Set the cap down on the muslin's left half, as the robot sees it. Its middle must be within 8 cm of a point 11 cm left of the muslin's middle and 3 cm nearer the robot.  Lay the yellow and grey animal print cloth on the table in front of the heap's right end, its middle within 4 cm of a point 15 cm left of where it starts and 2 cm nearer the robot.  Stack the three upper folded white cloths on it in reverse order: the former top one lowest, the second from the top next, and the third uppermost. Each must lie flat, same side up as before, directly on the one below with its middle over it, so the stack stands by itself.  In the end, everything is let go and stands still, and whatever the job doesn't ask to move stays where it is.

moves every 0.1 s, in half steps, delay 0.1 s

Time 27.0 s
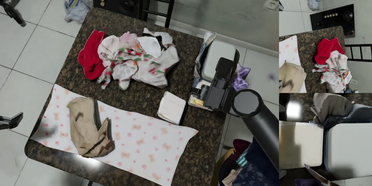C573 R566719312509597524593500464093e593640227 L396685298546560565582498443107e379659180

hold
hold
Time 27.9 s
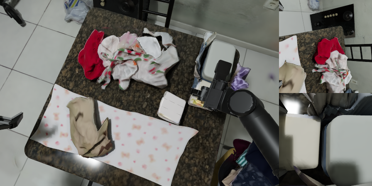C573 R568727313509597525594500465085e590642229 L396685298546560565582498443107e379659180

R498500500500500500491
R498486499500500500491
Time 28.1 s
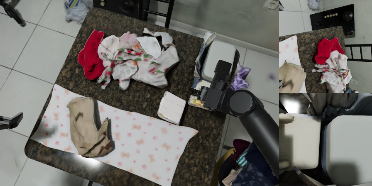C573 R568727313509596525594500465082e590642229 L396685298546560565582498443107e379659180

R495470497500500500491
R491462498
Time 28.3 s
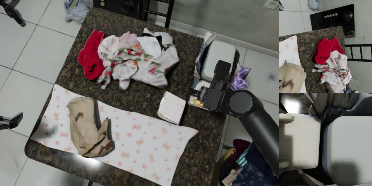C573 R568725312510597524594499465082e591642228 L396685298546560565582498443107e379659180

R489464496
R491478498
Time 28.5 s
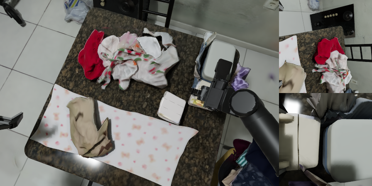C573 R566722312510597524594499465082e592641228 L396685298546560565582498443107e379659180

R496490501
hold
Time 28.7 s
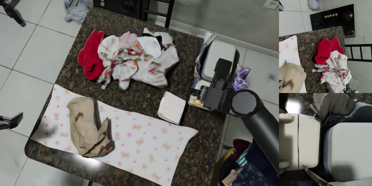C573 R566721312509597524594500465082e592640227 L396685298546560565582498443107e379659180

hold
hold
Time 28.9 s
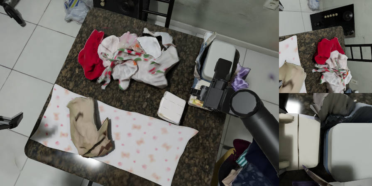C573 R566721312509597525594500465082e592640227 L396685298546560565582498443107e379659180

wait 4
R482494494
R464490488
R425490477498496500490
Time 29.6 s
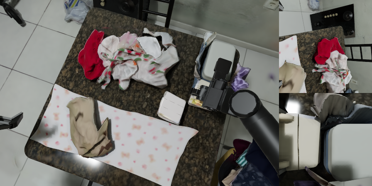C573 R564720311510596525594499465082e592641227 L396685298546560565582498443107e379659180

R402492466
R380498460
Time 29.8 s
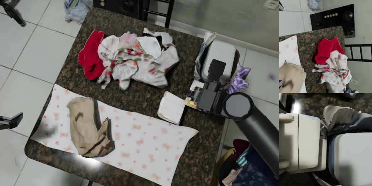C573 R557718309511596524594499465082e592642227 L396685298546560565582498443107e379659180

R375504459
R393512465
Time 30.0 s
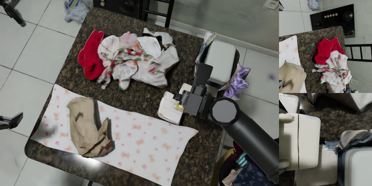C573 R546718305511596524594499465082e590644227 L396685298546560565582498443107e379659180

R413518471500494502490
R457528483
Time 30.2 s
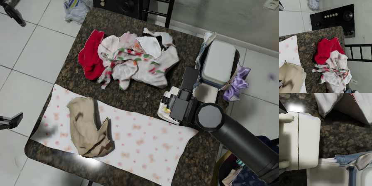C573 R536719302509596524594499466082e587647228 L396685298546560565582498443107e379659180

R481536490
R499524496498500500526
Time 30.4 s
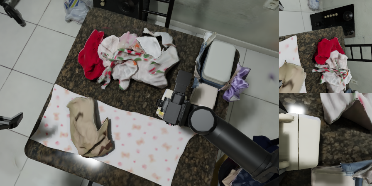C573 R532721301509596525595500467082e586649229 L396685298546560565582498443107e379659180

R497512497498500500526
R498504499500500500521
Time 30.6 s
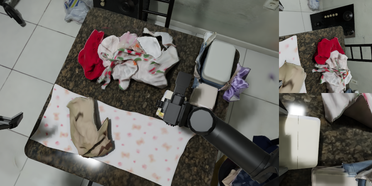C573 R533723301509597524594500467093e586650229 L396685298546560565582498443107e379659180

R498504499500500500506
R498504499
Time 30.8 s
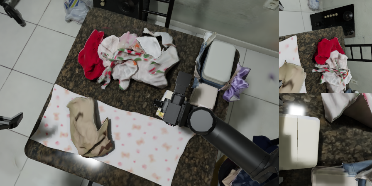C573 R533723301509597524594500467107e586650229 L396685298546560565582498443107e379659180

R498502499e501492504
hold
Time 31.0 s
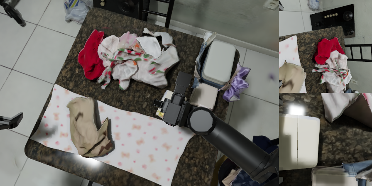C573 R533724301509597524594500467107e586650229 L396685298546560565582498443107e379659180

hold
hold
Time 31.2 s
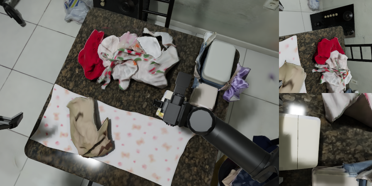C573 R533724301509597524594500467107e586649229 L396685298546560565582498443107e379659180

hold
R500482498
R499462496
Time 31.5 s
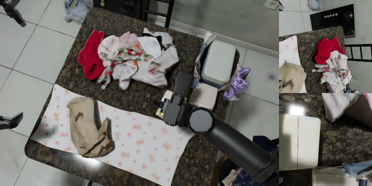C573 R532723300509597524594500467107e586649229 L396685298546560565582498443107e379659180

R526444478
R550434458
